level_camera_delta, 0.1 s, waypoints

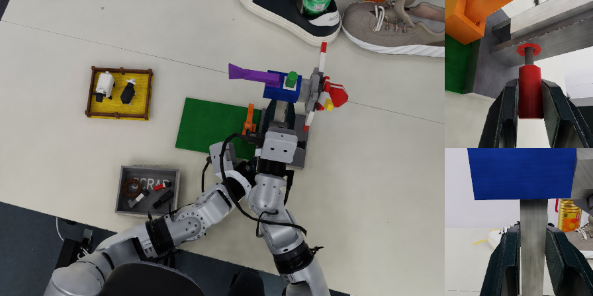R 103 737 313, 17 -20 96, 99 2 -17, 18. L 92 895 259, 65 30 70, 49 -87 -9, 18. Camera 947, 0 96 29, 100 0 0

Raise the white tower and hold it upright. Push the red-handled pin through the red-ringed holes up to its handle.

R498500498501500502486 L501500511500499500486
